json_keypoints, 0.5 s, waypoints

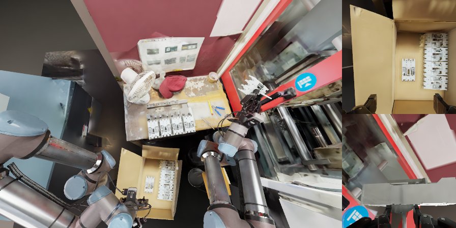R 271 -498 500, 73 -60 33, 37 75 55, 37. L -131 170 122, 0 0 -100, -25 -97 0, 88. Camera 76 -3 974, 31 -14 -94, -17 -98 8
{"right": {"points": [183.5, -425.6, 460.4, 260.3, -519.0, 484.4, 281.4, -476.6, 515.5]}, "left": {"points": [-131.1, 169.9, 242.3, -144.3, 117.6, 122.3, -117.3, 221.8, 122.2]}}

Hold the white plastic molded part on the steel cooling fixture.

{"right": {"points": [298.0, -406.2, 391.1, 411.9, -445.1, 385.8, 416.8, -425.8, 388.0]}, "left": {"points": [-131.4, 169.8, 242.4, -144.6, 117.6, 122.5, -117.6, 221.7, 122.4]}}
